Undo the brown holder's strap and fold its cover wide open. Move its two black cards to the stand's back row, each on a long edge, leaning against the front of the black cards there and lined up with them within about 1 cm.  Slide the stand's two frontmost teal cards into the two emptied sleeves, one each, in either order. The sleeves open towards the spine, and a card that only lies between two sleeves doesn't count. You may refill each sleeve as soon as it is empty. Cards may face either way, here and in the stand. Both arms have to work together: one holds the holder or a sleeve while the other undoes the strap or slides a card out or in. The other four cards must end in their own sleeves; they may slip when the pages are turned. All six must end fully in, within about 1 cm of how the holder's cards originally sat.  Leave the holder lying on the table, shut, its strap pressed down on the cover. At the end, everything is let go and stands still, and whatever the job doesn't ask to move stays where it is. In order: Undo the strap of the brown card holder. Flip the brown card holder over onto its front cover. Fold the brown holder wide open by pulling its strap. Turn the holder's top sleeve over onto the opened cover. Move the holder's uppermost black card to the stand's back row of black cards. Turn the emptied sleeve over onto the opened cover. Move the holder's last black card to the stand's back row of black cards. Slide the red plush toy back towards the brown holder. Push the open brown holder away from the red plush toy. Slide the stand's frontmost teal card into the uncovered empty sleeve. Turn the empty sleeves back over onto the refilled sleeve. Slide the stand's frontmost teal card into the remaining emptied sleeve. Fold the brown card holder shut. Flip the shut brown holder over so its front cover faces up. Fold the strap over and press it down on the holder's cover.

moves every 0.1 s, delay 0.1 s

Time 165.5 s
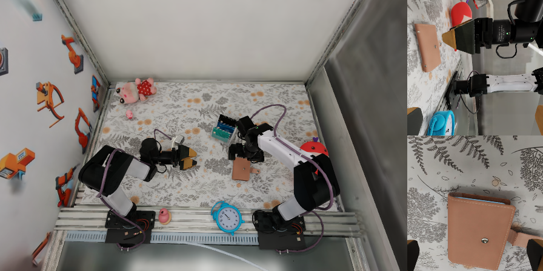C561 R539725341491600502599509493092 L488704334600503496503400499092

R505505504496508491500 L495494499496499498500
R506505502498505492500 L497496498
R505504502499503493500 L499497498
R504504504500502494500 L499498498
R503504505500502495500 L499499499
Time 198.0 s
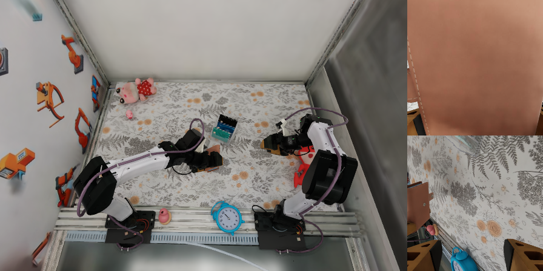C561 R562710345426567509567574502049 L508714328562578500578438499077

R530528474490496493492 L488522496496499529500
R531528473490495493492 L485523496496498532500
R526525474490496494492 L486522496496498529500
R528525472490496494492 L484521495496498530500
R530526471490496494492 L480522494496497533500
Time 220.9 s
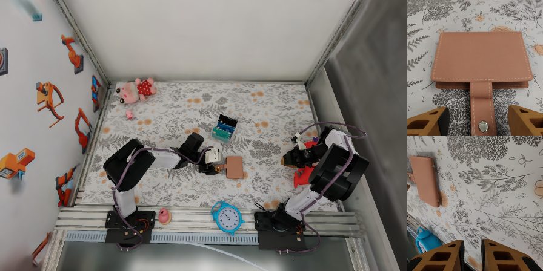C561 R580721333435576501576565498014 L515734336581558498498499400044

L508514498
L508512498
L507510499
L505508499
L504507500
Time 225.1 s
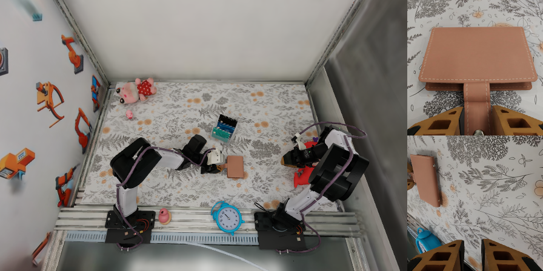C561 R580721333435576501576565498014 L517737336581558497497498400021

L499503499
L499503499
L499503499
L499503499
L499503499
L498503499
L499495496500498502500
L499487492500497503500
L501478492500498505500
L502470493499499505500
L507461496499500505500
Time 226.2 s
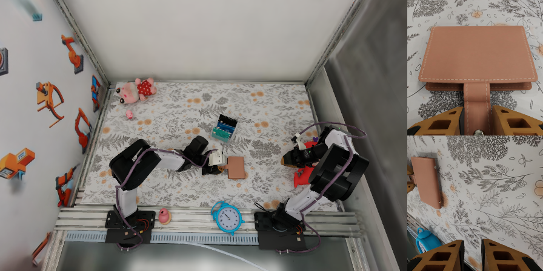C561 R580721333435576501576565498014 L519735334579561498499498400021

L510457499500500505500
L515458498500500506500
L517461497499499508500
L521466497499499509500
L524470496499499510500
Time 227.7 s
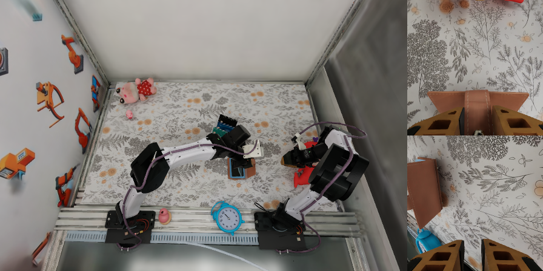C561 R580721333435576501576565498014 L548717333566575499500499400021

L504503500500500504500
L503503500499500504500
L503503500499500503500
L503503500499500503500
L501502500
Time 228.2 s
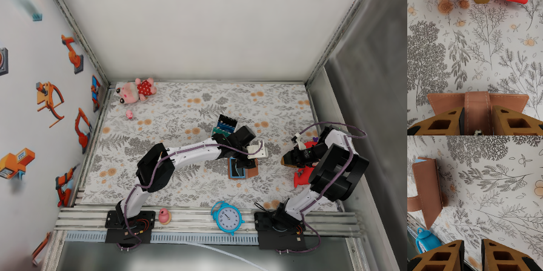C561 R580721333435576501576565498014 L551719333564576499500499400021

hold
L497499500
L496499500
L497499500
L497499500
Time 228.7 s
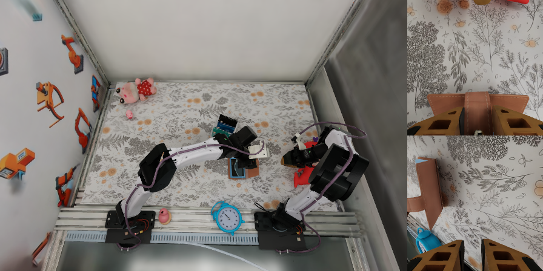C561 R580721333435576501576565498014 L552719333564577499500499400021

L497499500
L497499500
L497499500
L497500500
L497500500
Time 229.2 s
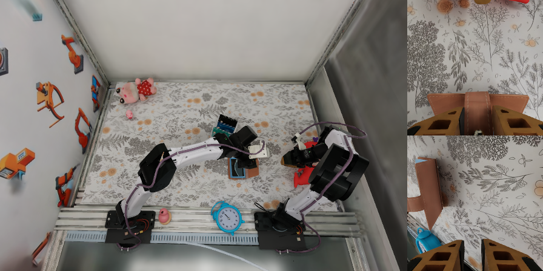C561 R580721333435576501576565498014 L552719333563578499500499400021

L498500499
L498500499
L498500499
L498500499
L498500500
L498500500
L498500499
L498500500
hold
L498500499500500501530
L498500499500500501530
L499500500500500500517
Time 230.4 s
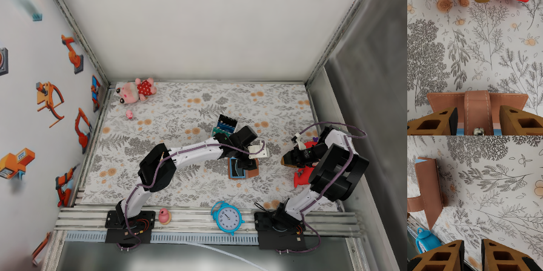C561 R580721333435576501576565498014 L551719333563578499500498400049

hold
hold
hold
hold
hold
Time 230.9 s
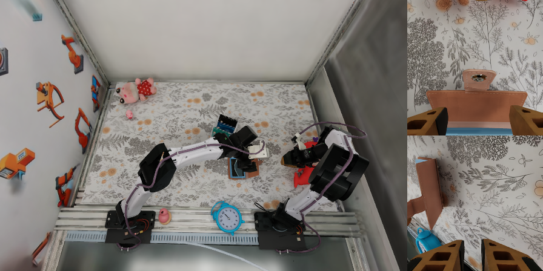C561 R580721333435576501576565498014 L551719333562578499500498400049

hold
hold
hold
L490498500
L481497500
L480506499
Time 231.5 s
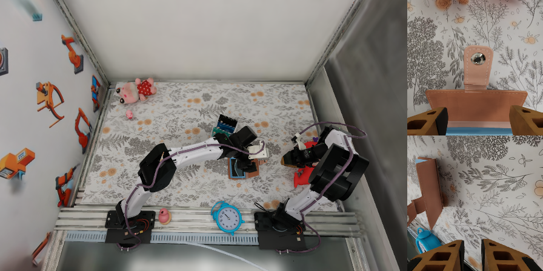C561 R580721333435576501576565498014 L549722332560580498500497400049

L486506501502501497500
L503506506504501494500
L515510506504501494500
L526515506504502494500
L531528504502502496500
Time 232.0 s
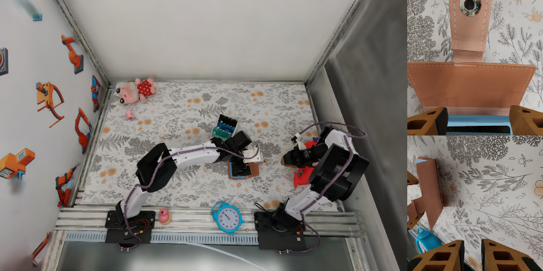C561 R580721333435576501576565498014 L547728332561579499501497400049

L531533504502501497500
L529528501502501497500
L521514501502500497500
L515502504502500496500
L504496502501499492506
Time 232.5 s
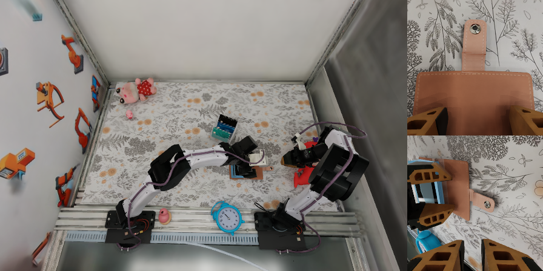C561 R580721333435576501576565498014 L555738332562579498499498400049

L499487503501499485506
L494480501501500480508
L492472499500500477506
L492464502499500475509
L494459504500500473506
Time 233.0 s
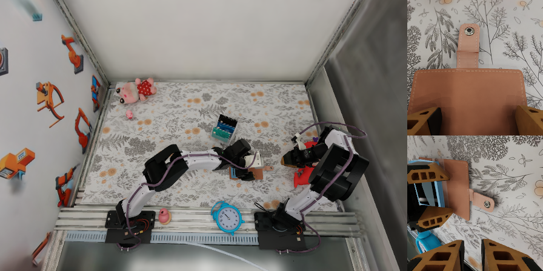C561 R580721333435576501576565498014 L552736331574567498499498400062

L484462505500500478500
L474465504501501484500
L469469503502501489500
L478473503502501491500
L482477501503502492500
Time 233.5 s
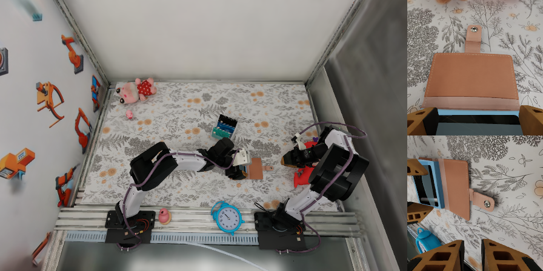C561 R580721333435576501576565498014 L541731333582557499502495400065

L484480499503503493500
L482481499503503494500
L484481501503503494500
L486482501504503494500
L489483500504503495500
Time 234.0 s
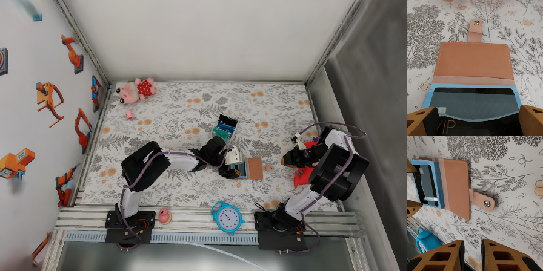C561 R580721333435576501576565498014 L535730333583556498502495400065

L490484499504503495500
L490484499504503495500
L489485499503503495500
L490485499503502495500
L494485500504502495500
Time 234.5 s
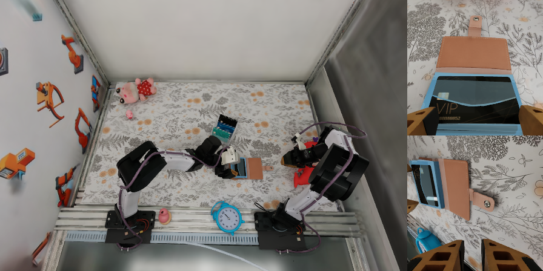C561 R580721333435576501576565498014 L532730333583555498501495400065

L496485499504502496500
L498485500504503496500
L498485500504503496500
L498485500503502496500
L498486500503502496500
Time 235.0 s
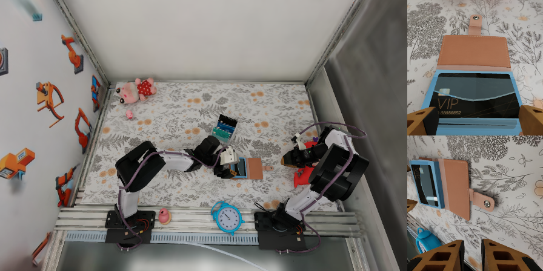C561 R580721333435576501576565498014 L531730333583555498501495400065

L498486500503502496500
L498485500503502496500
L498486500503502496500
L498485500503502496500
L498485500503502496500
L498486500503502496500
L498486500503502496500
R486503504500499502500 L498489501503502496500
R471506507500497503500 L499491502503501496500
R461508510500497504500 L499494503503500496500
R458514508501500505500 L499501503503500496500
R461517508502503506500 L499509502503500496500
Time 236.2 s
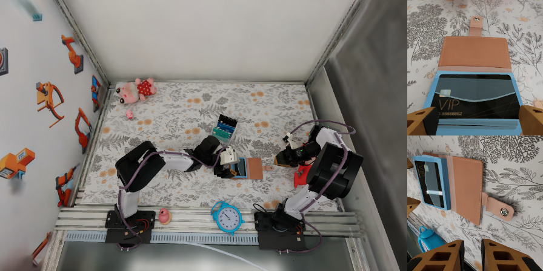C561 R570724334434574494575567501014 L532729333584554499501496400065

R471515507503504505500 L498511502502500497500
R472513510505505504500 L497514501
R473512511506505504500 L495513501
R472512510506504504500 L494514500
R480506511507504503500 L493514499
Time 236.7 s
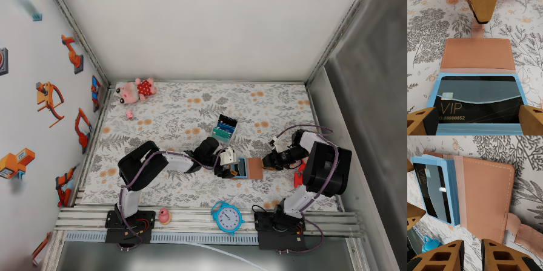C561 R558731332430571491572570497014 L532731334586551501501499400065

R484504513508504503500 L492517499
R485502512508503502500 L491519498
R484502510507502502500 L490521498
R488499509506502502500 L490520498
R491499509506503502500 L490518498498501503500
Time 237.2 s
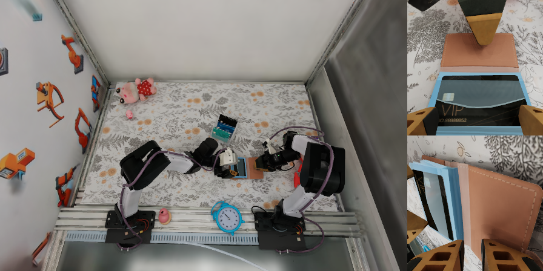C561 R552734333430571493571570498014 L532732334587549501501500400065

R491499508506503502500 L491517498498500503500
R490500507506502502500 L491517497498500503500
R489500507506501502500 L491517497498500503500
R489500507506501502500 L490517497498500503500
R491499507506501502500 L490517497498500503500
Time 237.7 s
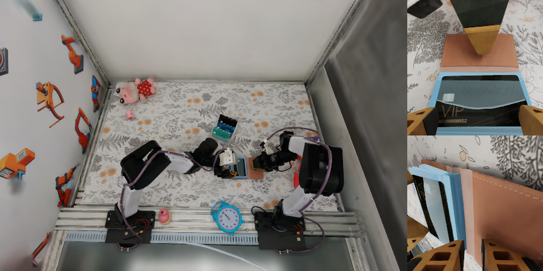C561 R550736334430571494572570497014 L532732334587549501501500400065

R493497507506501502500 L490517497498500504500
R495496507506502502500 L490518497497500504500
R496496507506501503500 L490518497497500504500
R496496506506501503500 L490518497497500504500
R496495506506501503500 L490517497497500504500
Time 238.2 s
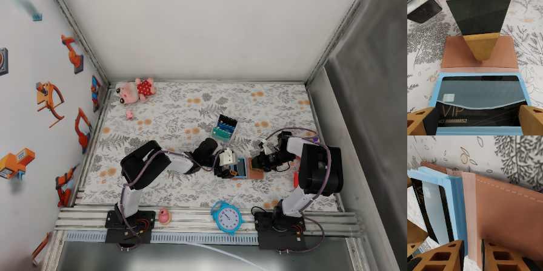C561 R549736334430571494572570497014 L532732334587548501501500400065

R497496506506501502500 L490518497497500504500
R497496506506500502500 L490517497498500504500
R497496506506500502500 L490517497498500504500
R497495506506500502500 L490517497498500504500
R497495506506500502500 L491517497497500504500
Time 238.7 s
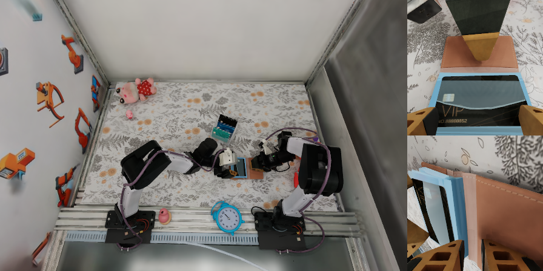C561 R549736334430571495572570496014 L532732334588548501501500400065

R497495506506500502500 L491517497497500504500
R497496506506500502500 L491517497497500505500
R497495506506500502500 L491517497497500505500
R497495506506500502500 L491517497497500505500
R494496505506501502500 L491517497497500505500
R491496504506501502500 L491517497497500505500
R490496503506501502500 L491517497497500505500
R490495503505502502500 L491516497498500505500
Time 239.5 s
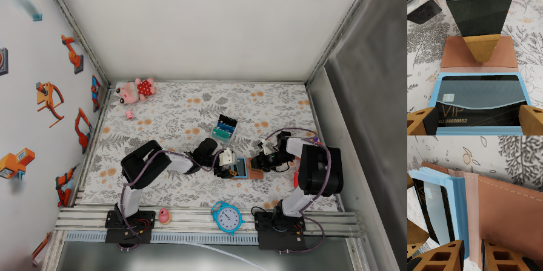C561 R548736334430572495572570497014 L532732334588548500500500400065

R489496503505502503500 L491516497498499505500
R490496503505502503500 L492515497498499505500
R492496504505502503500 L492514497498499505500
R494496505505502502500 L492514497498499504500
R496496505505501502500 L492514497498499505500
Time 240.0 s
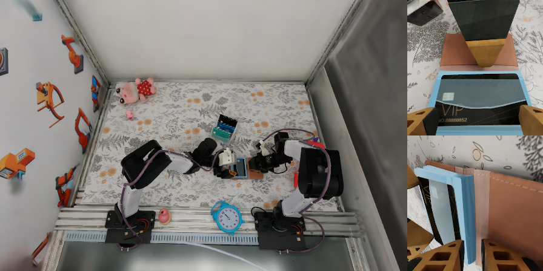C561 R546736333430572496572570496014 L532732334588548500500499400065

R496496505505500502500 L493514497498499505500
R496496505505500502500 L493514497498499505500
R496496505505500502500 L493514497498499505500
R497496505505500502500 L493514497498499505500
R497496505505500502500 L493514497498499505500
R497496505505500502500 L493514497498499505500
R497496505505500502500 L493512498499499504500
R497496505505500502500 L494512498499500504500
R497496504505500502500 L494511497498500504500
R497497504504500502500 L495510497498500504500
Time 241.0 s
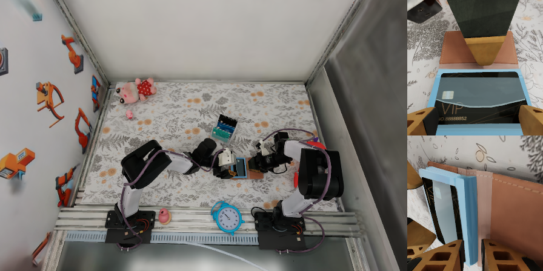C561 R545736334430571498571570497014 L531733334588548500500499400065

R498498503503500501500 L495510497498500503500
R499499503 L495510498499500503500
R500500502 L495509498499500503500
L496509498499500503500
L496509498499500503500
L496509498499500503500
L496509498499500503500
L496508498499500503500
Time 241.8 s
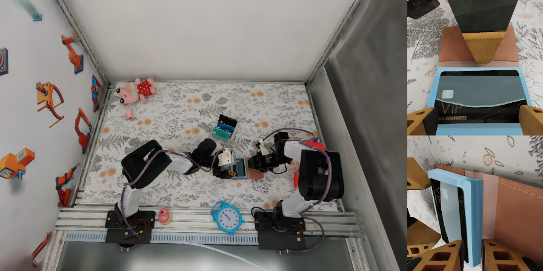C561 R545735334429570499570571498014 L531733334588548500500499400065

L496508498499500503500
L496508498498500503500
L496508498498500503500
L496508497498500503500
L496507498499500503500
L496507498499500503500
L496508497498500503500
L496507497498500503500
L496507498498500503500
L496507498499500503500
R498502501 L496507497499500503500
R497503501500499500500 L496507498498500503500
R495504502 L496507498498500503500
R494506501500498500500 L496507498498500503500
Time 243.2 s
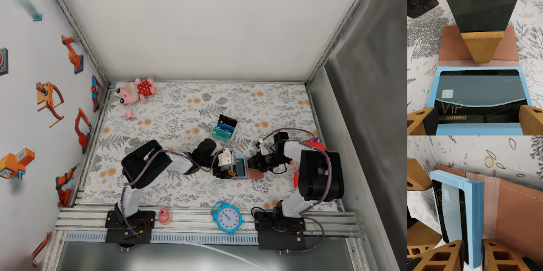C561 R544735335429570500570571499014 L531734334588548500500499400065

R495506500 L496507498498500503500
R497505499 L496507498499500503500
R499505498 L497507497499500503500
R499505498 L497507498499500503500
R499505498 L497507498498500503500
R499505498 L497507498498500503500
R499505498 L497507498499500503500
R499505498 L497507498499500503500
R499505498 L497507498498500503500
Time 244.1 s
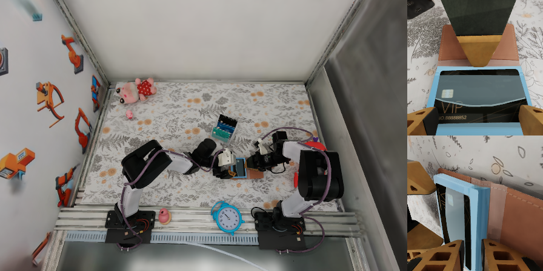C561 R543735335429570500570571500014 L531734334588548500500499400065

R499505498 L497507497498500503500
R499504498 L497507498499500503500
R500503498 L497507498499500503500
R500502499 L497507498499500503500
R500502499 L497507498498500503500
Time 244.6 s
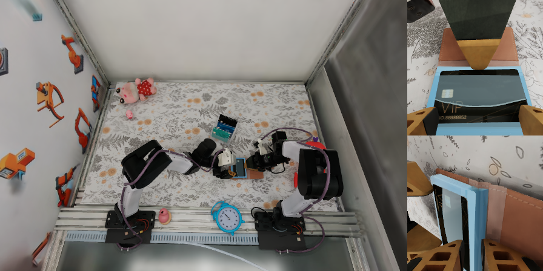C561 R543736335429570499570571500014 L531734334588548500500500400065

L497507498498500503500
L497507498499500503500
L497507498499500503500
L497507498499500503500
L497507498498500503500
L497507498498500503500
L497507498498500503500
L497507498498500503500
L497507498498500503500
L497507498498500503500
L497507498498500503500
R500500499500500500495 L497507498498500503500
R500500499499500500495 L497507498498500503500
R501499500500500500495 L497507498499500503500
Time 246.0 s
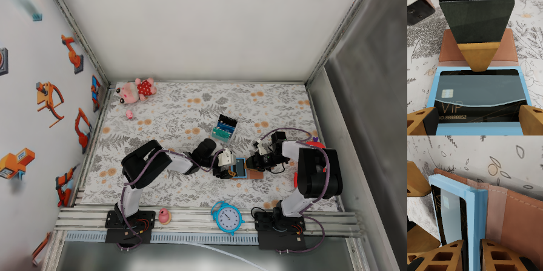C561 R542737335428569499569572500008 L531734334588548499500499400065

R502500500500500498495 L497507498499499503500
R503501500500500498495 L497507498499499503500
R504502500 L497506498499499503500
R504502500 L497506498499499503500
R504502500 L497506498499499503500
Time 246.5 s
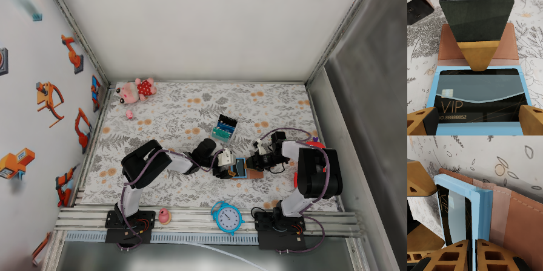C561 R542736335427568499568573500003 L531734334588548499500499400065

R504502500500500497508 L497506498499499503500
R504502500 L497506498499499503500
R503502500 L497506498499499503500
R503501500 L497506498499499503500
R503501500 L497506498499499503500
R503501500 L497506498499499503500
R503501500 L497506498499499503500
R503501500 L497506498499499503500
R503501500 L497506498499499503500
R503501500 L497506498499499503500
R503501500 L497506498499499503500
R503501500 L497506498499499503500
R503501500 L498506498499499503500
R504501500 L497506498499499503500
R506501500 L497506498499499503500
R508501500 L497506498499499503500
R509501499 L497506498499499503500
R509501499 L497506498499499503500
R509501499 L497506498499499503500
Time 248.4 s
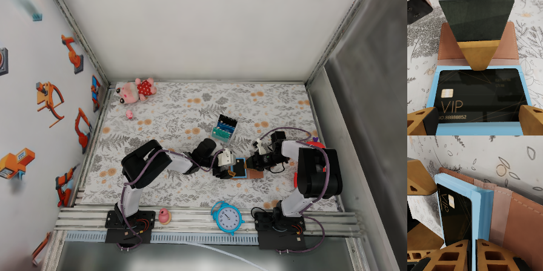C561 R542736335427569498569573502004 L531734334587548499500499400065

R509501499 L497506498499499503500
R508501499 L497506498499499503500
R507502499 L497506498499499503500
R506502500 L497506498499499503500
R506502500 L497506498499499503500
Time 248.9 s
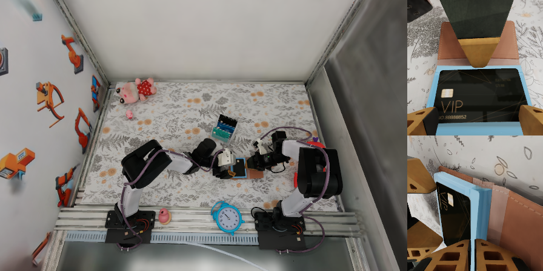C561 R543736335428569497569572503002 L531734334587548499500499400065

R506502500 L497506498499499503500
R506502500 L497506498498499503500
R506502500 L497506498499499503500
R505502500 L497506498499499503500
R502501499499501500508 L497506498499499503500
L497506498499499503500
L497506498498499503500
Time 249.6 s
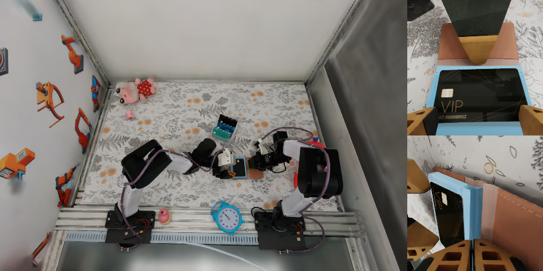C561 R544736335429570498570571501000 L531734334588548499500499400065

L497506498499499503500
L497506498499499503500
L497506498499499503500
R499498499499501502514 L497506498499499503500
R498497499499500502514 L497506498498499503500
R496498499500500501509 L497506498498499503500
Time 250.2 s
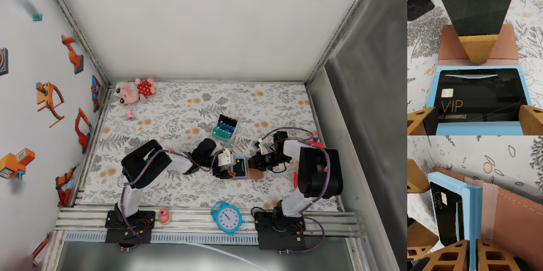C561 R544736335428569498569572501012 L531734334588548499500500400065

R496501500 L497507498498499503500
R494502499 L497507498498499503500
R492503500 L497506498499499503500
R492503500 L497506498499499503500
R493502500 L497507498498499503500
